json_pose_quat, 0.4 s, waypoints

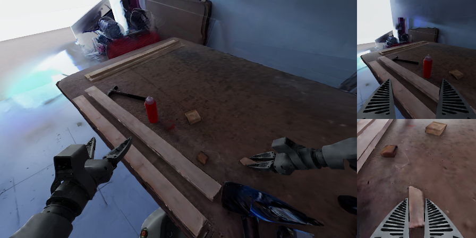R 374 -321 24, 33 47 -82, 82 -57 0, 38. L 353 258 238, 93 0 -36, 1 -100 1, 119. Base. Camera 67 24 660, 68 0 -74, 0 -100 0
{"right": {"position": [0.374, -0.321, 0.024], "rotation": [0.141, -0.845, -0.441, -0.266], "gripper": 0.038}, "left": {"position": [0.353, 0.258, 0.238], "rotation": [0.001, 0.826, 0.005, 0.564], "gripper": 0.119}, "base": [0.000, 0.000, 0.000]}

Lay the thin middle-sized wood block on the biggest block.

{"right": {"position": [0.380, -0.323, 0.036], "rotation": [0.139, -0.846, -0.442, -0.264], "gripper": 0.032}, "base": [0.000, 0.000, 0.001]}
